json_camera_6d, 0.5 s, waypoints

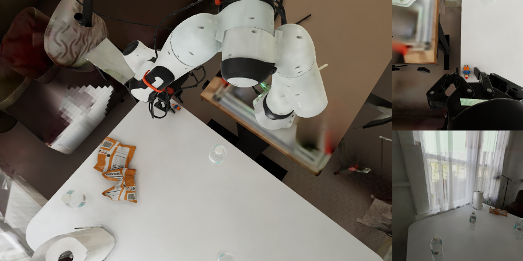R -84 -105 1206, 39 48 79, -59 78 -19, 50. Camera 1145, 0 -27 -96
{"arm": {"position": [-0.084, -0.105, 1.206], "rotation": [0.707, 0.393, -0.588, -0.592, 0.783, -0.189], "gripper": 0.050}}

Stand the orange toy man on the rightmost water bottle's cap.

{"arm": {"position": [-0.083, -0.104, 1.204], "rotation": [0.709, 0.394, -0.585, -0.592, 0.783, -0.191], "gripper": 0.051}}
